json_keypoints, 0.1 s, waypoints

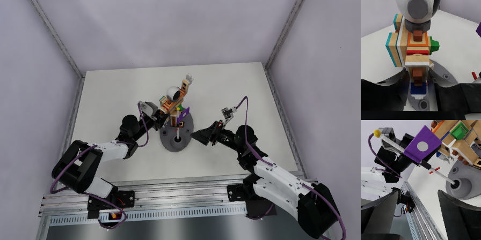R 207 -77 204, 57 82 -3, 49 -36 -79, 78. L 340 57 158, 70 -71 -3, -71 -70 1, 31. Camera -179 4 974, 50 -2 -86, -6 -100 -1
{"right": {"points": [139.0, -175.8, 207.0, 183.2, -59.2, 242.5, 231.2, -95.0, 164.8]}, "left": {"points": [256.4, 142.9, 161.5, 322.2, 39.3, 158.6, 358.8, 75.2, 158.2]}}

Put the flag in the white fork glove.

{"right": {"points": [156.3, -204.9, 212.2, 189.0, -89.1, 260.6, 222.2, -101.8, 169.2]}, "left": {"points": [256.1, 142.9, 160.8, 325.4, 42.3, 157.4, 358.0, 75.4, 157.5]}}
